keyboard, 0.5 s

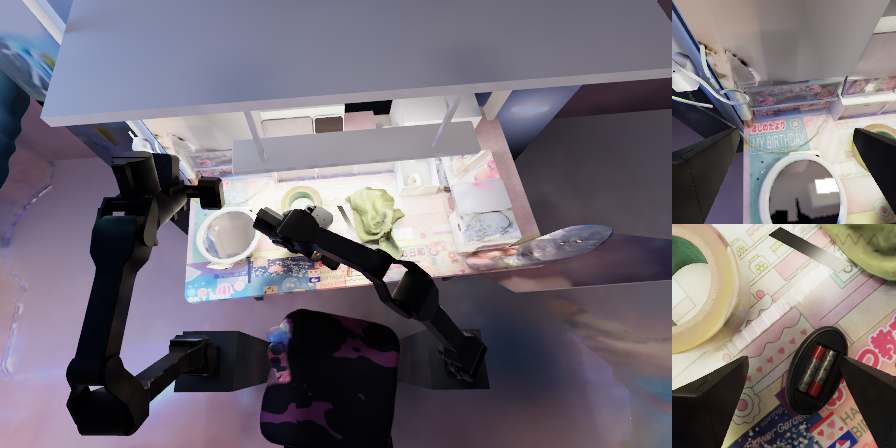R -44 852 307, 19 92 34, 83 4 -56, 70. L -308 632 362, 2 65 76, 100 1 -3, 86. Camera 902, 1 92 38, 100 -1 0

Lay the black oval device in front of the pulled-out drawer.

R> d3 f1 s14 k1 e5 l3
